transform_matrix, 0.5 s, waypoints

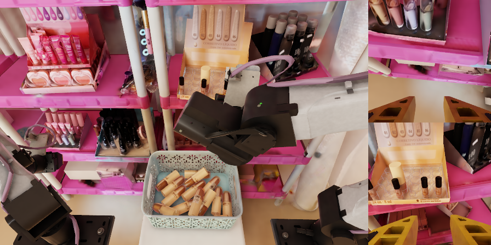R 219 -96 417, 96 -15 -25, -16 -99 -1, 30. L 287 502 79, 68 2 -73, 9 -100 5, 26. Camera -168 -4 740, 70 4 -71, 3 -100 -3
right matrix: 0.247 -0.159 0.956 0.219 -0.051 -0.987 -0.151 -0.096 0.968 -0.011 -0.252 0.417; gripper: 0.030
left matrix: 0.727 0.087 0.681 0.287 0.096 -0.995 0.024 0.502 0.680 0.048 -0.732 0.079; gripper: 0.026

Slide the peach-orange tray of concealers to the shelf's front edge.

right matrix: 0.216 -0.172 0.961 0.218 -0.023 -0.985 -0.171 -0.099 0.976 0.015 -0.216 0.422
left matrix: 0.652 -0.005 0.758 0.305 0.000 -1.000 -0.007 0.502 0.758 0.005 -0.652 0.105
